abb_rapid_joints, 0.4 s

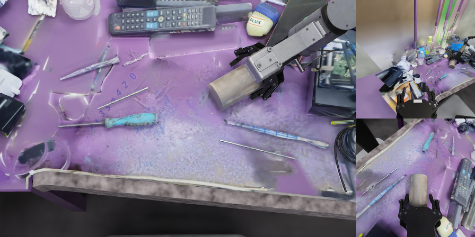R joints 66 30 -88 -43 16 -30 68, 495 -139 31, -11 52 -85, 84 50 20, 70. L joints 26 42 -57 -121 -17 57 -68, 363 419 294, 74 -32 -59, -40 -92 -1, 70. Camera 151 9 851, 30 -1 -95, -1 -100 1
T_ROB_R: MoveAbsJ [66.4,29.9,-87.7,-43.4,16.4,-30.0,68.2], vmax, fine, tool0;
T_ROB_R: g_MoveTo 70.4;
T_ROB_L: MoveAbsJ [26.4,42.0,-56.8,-120.6,-16.8,56.8,-68.3], vmax, fine, tool0;
T_ROB_L: g_MoveTo 70.4;

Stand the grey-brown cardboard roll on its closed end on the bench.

T_ROB_R: MoveAbsJ [66.3,29.9,-87.8,-43.4,16.2,-29.9,68.0], vmax, fine, tool0;
T_ROB_R: g_MoveTo 68.9;
